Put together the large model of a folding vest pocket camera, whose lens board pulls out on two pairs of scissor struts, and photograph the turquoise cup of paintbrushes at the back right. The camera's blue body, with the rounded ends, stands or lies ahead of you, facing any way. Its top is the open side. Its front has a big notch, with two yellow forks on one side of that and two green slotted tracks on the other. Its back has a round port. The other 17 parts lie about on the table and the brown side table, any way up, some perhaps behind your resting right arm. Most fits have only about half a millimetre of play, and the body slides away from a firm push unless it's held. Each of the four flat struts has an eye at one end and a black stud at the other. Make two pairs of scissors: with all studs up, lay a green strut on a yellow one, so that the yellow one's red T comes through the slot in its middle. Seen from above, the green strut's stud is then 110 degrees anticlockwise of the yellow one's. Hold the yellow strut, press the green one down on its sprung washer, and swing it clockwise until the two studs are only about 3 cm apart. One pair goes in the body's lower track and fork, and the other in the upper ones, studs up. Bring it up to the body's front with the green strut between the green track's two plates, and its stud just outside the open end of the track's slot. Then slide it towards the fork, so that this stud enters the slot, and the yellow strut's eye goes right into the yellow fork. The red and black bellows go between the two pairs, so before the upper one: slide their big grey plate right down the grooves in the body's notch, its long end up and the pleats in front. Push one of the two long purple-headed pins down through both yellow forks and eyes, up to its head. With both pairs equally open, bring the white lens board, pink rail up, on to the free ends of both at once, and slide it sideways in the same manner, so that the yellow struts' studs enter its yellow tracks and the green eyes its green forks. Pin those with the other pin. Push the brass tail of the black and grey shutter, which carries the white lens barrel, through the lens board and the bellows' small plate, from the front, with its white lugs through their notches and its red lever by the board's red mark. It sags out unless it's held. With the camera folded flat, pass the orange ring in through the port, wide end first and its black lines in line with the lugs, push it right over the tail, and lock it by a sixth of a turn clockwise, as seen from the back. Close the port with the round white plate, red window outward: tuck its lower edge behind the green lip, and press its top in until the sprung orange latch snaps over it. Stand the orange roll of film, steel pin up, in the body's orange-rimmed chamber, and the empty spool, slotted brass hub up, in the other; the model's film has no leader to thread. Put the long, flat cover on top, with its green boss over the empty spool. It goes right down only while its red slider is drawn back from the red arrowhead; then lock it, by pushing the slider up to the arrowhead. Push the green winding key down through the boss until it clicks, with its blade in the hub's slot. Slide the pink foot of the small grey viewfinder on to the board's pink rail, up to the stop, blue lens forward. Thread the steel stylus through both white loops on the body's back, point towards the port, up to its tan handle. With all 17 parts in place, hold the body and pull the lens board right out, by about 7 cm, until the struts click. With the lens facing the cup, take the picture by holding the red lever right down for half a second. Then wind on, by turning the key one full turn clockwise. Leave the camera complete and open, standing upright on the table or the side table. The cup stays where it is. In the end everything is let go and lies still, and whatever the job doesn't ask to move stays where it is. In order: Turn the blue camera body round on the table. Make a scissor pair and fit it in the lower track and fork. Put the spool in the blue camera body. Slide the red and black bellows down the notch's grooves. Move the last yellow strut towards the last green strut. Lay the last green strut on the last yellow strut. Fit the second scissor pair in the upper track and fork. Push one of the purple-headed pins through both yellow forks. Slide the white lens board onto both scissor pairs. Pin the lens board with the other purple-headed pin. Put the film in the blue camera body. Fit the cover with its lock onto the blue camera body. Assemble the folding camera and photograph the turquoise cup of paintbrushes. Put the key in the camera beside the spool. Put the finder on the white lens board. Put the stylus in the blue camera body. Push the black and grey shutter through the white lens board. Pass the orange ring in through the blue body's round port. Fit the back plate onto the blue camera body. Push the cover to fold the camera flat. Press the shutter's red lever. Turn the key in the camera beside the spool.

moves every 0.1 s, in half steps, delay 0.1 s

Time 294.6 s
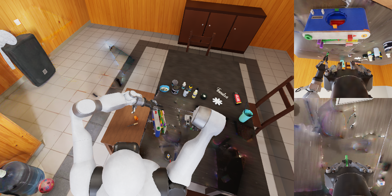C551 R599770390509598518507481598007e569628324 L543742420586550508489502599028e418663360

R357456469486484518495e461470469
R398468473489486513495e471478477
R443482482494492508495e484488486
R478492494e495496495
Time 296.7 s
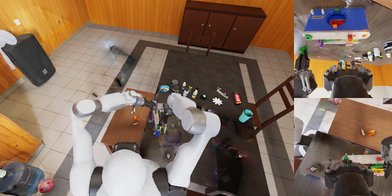C551 R532750385474597498488499599007e560621318 L543742420586550508489502599028e418663360

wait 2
R500504500
R498508499
R498510499e536512503
R497512497e545514505
R493506498
R495504497
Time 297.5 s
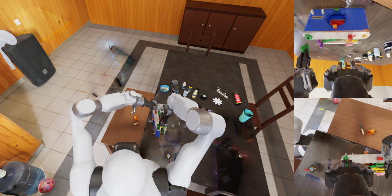C551 R532751386474597498488499599007e565622319 L543742420586550508489502599028e418663360

R498504499
R499504498e527510501
R499504498e531510500
R495502497
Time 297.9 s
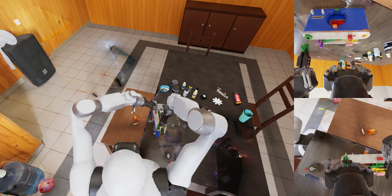C551 R532752386474597498488499599007e567623319 L543742420586550508489502599028e418663360

R497502497
R499506498
R500508500
R500510500e522512505
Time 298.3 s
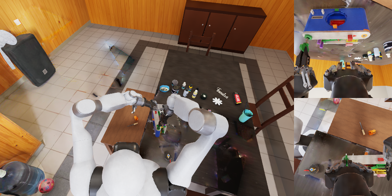C551 R531752385474597498488499599007e568624319 L543742420586550508489502599028e418663360

R500510500e524512504
R500510500
R501510502
R501510502
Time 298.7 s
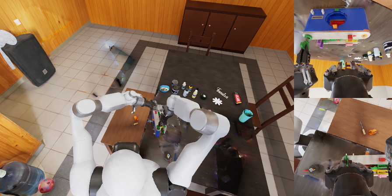C551 R531754385474597498488499599007e570625320 L543742420586550508489502599028e418663360

R500506500
R502506499
R502508501
R500510500
